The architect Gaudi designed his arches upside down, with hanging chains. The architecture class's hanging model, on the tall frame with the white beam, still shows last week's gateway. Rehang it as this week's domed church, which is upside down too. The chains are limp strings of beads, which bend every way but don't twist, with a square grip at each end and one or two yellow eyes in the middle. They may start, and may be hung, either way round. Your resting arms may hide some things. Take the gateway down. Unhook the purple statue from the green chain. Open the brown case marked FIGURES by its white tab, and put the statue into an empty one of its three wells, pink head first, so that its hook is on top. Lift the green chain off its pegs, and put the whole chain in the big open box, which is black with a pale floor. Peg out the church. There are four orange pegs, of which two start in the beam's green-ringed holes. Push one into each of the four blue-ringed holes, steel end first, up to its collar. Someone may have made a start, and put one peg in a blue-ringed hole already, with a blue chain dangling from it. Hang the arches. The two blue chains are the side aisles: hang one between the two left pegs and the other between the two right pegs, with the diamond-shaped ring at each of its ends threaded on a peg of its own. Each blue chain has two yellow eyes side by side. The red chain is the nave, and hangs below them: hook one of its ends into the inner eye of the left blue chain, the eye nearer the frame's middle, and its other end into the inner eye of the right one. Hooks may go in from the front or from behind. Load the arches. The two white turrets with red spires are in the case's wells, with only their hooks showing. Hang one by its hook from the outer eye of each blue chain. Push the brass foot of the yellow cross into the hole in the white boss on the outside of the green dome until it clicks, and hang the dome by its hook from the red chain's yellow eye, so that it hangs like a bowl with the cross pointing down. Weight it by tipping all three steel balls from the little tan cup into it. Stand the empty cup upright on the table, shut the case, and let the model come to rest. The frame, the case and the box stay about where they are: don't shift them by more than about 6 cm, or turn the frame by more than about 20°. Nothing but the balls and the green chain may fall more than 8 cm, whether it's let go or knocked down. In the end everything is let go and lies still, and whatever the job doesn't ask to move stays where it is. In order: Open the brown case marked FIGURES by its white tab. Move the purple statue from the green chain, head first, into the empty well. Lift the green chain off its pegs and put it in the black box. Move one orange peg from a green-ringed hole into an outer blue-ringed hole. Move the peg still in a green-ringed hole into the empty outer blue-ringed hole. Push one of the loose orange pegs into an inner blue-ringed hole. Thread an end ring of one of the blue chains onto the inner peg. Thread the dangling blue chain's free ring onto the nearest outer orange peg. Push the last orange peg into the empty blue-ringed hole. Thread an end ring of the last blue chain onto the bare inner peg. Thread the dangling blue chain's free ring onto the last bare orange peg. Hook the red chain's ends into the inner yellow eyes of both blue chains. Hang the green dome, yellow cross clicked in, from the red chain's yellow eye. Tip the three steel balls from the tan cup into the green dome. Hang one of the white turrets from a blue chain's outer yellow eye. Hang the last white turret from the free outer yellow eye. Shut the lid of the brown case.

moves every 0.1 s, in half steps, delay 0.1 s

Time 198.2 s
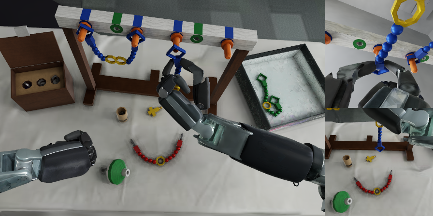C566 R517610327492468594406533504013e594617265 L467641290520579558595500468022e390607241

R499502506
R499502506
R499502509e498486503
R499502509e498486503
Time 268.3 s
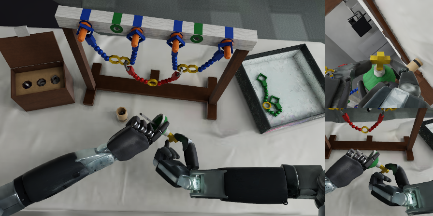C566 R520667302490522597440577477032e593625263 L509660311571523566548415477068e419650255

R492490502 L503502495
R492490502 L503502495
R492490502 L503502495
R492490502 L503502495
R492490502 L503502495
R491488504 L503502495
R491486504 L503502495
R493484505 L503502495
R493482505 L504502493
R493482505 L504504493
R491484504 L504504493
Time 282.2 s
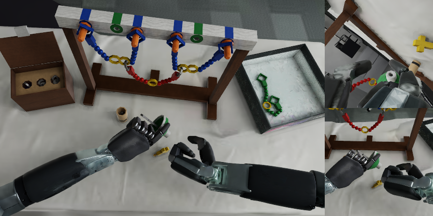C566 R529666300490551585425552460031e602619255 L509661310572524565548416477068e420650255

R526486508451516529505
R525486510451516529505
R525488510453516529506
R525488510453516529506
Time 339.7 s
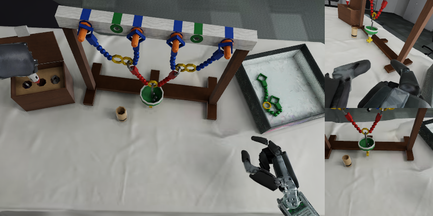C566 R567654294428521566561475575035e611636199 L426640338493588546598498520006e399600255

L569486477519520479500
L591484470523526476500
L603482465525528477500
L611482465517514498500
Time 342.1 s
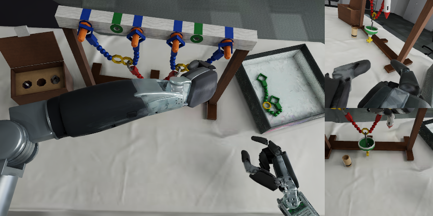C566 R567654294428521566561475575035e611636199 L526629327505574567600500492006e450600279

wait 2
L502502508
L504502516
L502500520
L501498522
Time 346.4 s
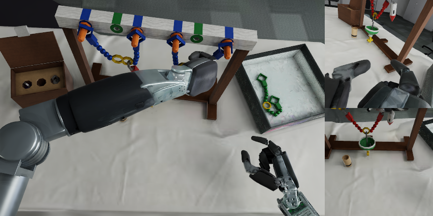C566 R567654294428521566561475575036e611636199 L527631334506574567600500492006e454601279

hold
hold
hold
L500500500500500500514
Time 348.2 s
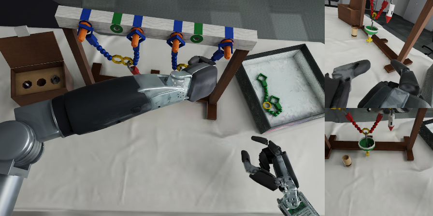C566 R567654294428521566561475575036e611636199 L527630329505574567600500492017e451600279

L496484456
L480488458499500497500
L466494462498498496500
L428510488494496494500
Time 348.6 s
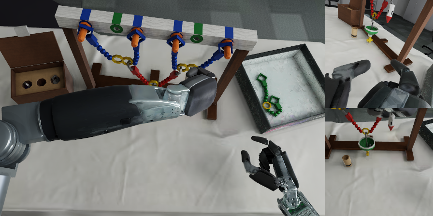C566 R567654294428521566561475575036e611636199 L524627321506574567600499492017e444599278

L398524513491494492500
L382530524491492492500e401504475
L384528521491492492500e407504469
L382530520490492494500
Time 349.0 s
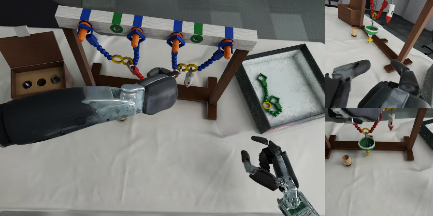C566 R567654294428521566561475575036e611636199 L504632323508577563600493496017e427601275

L384530521489492491500
L385528523491492492496
L385528526491492492500
L385530531491490492500
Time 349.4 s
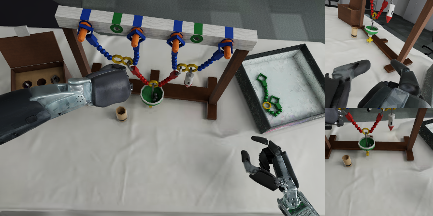C566 R567654294428521566561475575036e611636199 L477639328511582556599486501017e410602266

L385530535489488491500
L386532538488486493500
L386532541488486493500
L388532542489486491500
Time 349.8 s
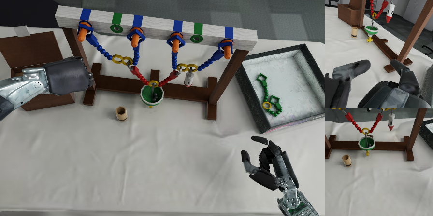C566 R567654294428521566561475575036e611636199 L457644334512585551598481509017e404604261

L389532544489486491500e495526497
L406532538490488494500e502528504
L426532531492490493500
L460536521496494495500
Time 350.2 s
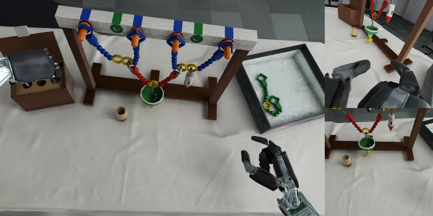C566 R567654294428521566561475575036e611636199 L436651342513588545595476519017e403608260

L486542513
L500536507
L500524504
L501510503
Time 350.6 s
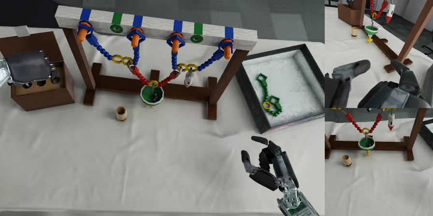C566 R567654294428521566561475575036e611636199 L432658345513589545595475521017e405612262

hold
hold
hold
L501514503
L502526504
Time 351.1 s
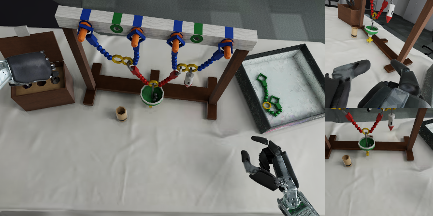C566 R567654294428521566561475575036e611636199 L433659345513588545595475521017e406613263

L502534504
L501536505
L500530504
L501522503
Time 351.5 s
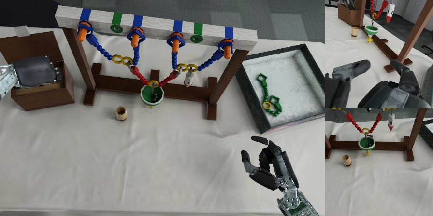C566 R567654294428521566561475575036e611636199 L433666346513589545595475521017e408616264

L501514503500500500493
L502512501500500500493
L501508498
L500508496
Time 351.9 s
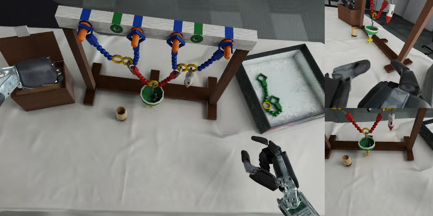C566 R567654294428521566561475575036e611636199 L433667347514588545594475521011e409617265

L499508497
L499508497
L500508496
L500508496499500502492
L499508497499500502492
L502504497
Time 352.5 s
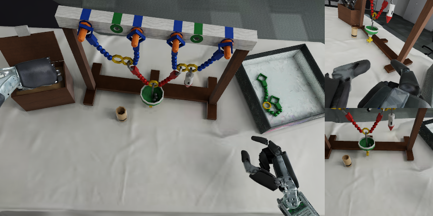C566 R567654294428521566561475575036e611636199 L433668347513588545595475521001e409617265

hold
hold
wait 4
L500490500
L500480500
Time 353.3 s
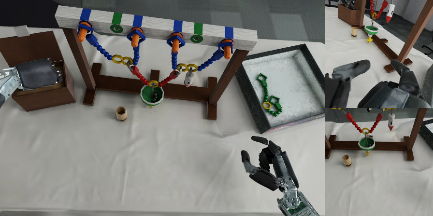C566 R567654294428521566561475575036e611636199 L433668347513588545595475521000e409617265

L499464502
L498454503
L498438503
L498428503
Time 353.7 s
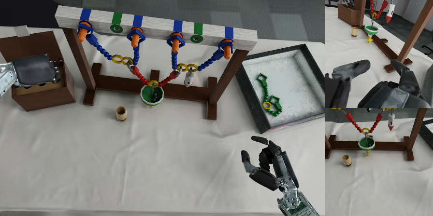C566 R567654294428521566561475575036e611636199 L433662346513589544595476521000e407614264

L501422498
L502422492
L504434481
L504446472
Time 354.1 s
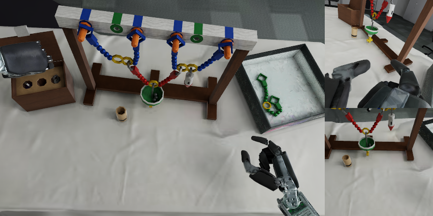C566 R567654294428521566561475575036e611636199 L434647344513589544595476521000e404607261

L503464479
L502474489
L500486496
L499492502
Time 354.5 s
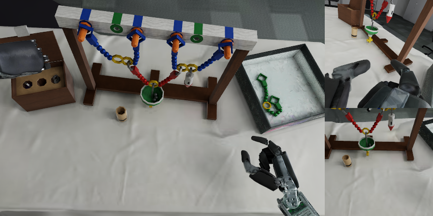C566 R567654294428521566561475575036e611636199 L434642340513589544595476521000e401604258

L498494503
L499494502
L499494502
L498494503
L498494503
L498494503
L498494503
L498494503
L499494502
L499494502
L499496502
L499496502
L499496502
L499496502
L499496502
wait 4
L498508503500500500514
L499518506500500500506
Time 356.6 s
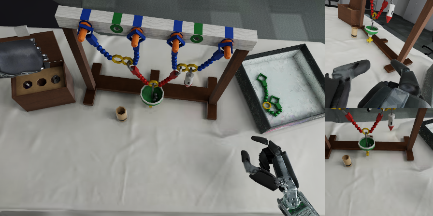C566 R567654294428521566561475575036e611636199 L434641341513588545595476521000e401604258

L500544512
L498566515498500499506
L494578518497500501514
L496580519497500501510
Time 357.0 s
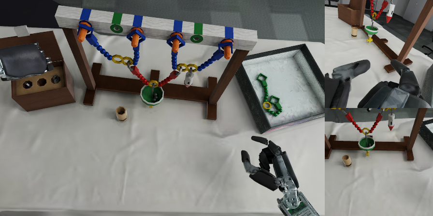C566 R567654294428521566561475575036e611636199 L433652344513588546595475521006e404609261

L499570513497500501508
L501560510497500501505
L502546508
L504538505
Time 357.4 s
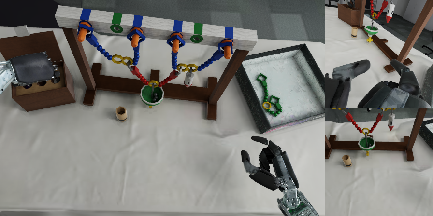C566 R567654294428521566561475575036e611636199 L433662347513588545594475521011e408614264

L502526504
L502522501
L503512499
L503508499
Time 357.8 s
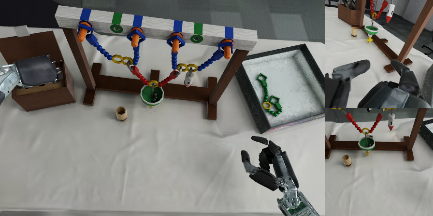C566 R567654294428521566561475575036e611636199 L433667348513588545594475522011e410617265

L503506499
L504506498
L504504498
L504504498
L504504498
L504504498
L504504498
L504504498
L504504498
L504508498500500500494
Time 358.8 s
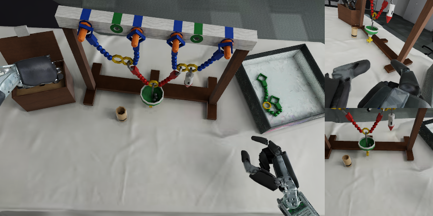C566 R567654294428521566561475575036e611636199 L433667348513588545594475522011e410617265

L502512497500500500494
L502510497
L504506498
L504504498
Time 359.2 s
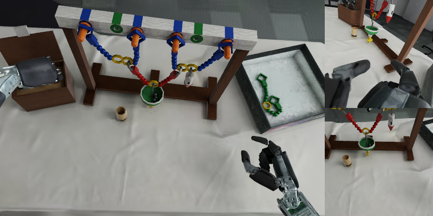C566 R567654294428521566561475575036e611636199 L433668348512588545594475522009e410617265

L504504498
L504504498
L504504498498502499494
L504504498498502499494
L504504498
L505504499
L505504499
L505504499
L505504499
L505504499
L505504499
L505504499
L505504499
L505504499
L505504499
L505494499
L505486499
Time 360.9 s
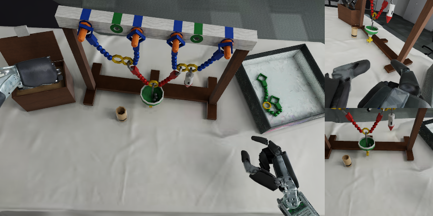C566 R567654294428521566561475575036e611636199 L433668348512589545594476522008e410617265

L504474500
L500468500
L497464501
L500500500
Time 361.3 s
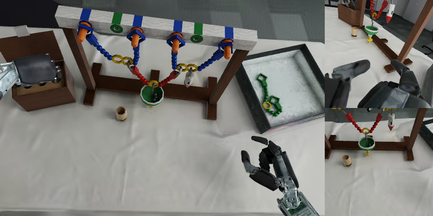C566 R567654294428521566561475575036e611636199 L433663347513589544595476522000e409615265

L500500500
hold
L497494501
hold
